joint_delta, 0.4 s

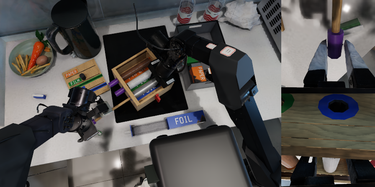R joints 28 134 -125 62 9 96, 396 -76 72, -6 32 -95, -93 -36 -6, 30. L joints -28 102 -61 29 11 44, 291 204 72, 8 3 -100, -93 -35 -8, 20. Camera 162 40 743, 29 -7 -96, -24 -97 0

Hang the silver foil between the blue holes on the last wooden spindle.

R500500500500500500470 L442562400549519443480
